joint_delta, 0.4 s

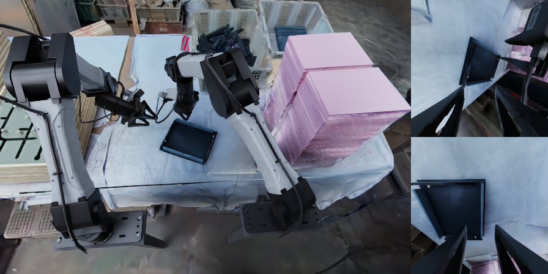R joints 29 156 123 -57 0 -37, 433 10 100, -1 -1 -100, 91 -41 -1, 49. L joints 7 139 81 -38 45 9, 389 155 126, 1 -71 -70, 0 -70 71, 54. Camera -72 -4 768, 50 -7 -86, -7 -100 4

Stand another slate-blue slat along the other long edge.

R499483512490502499501 L500500500500500500499
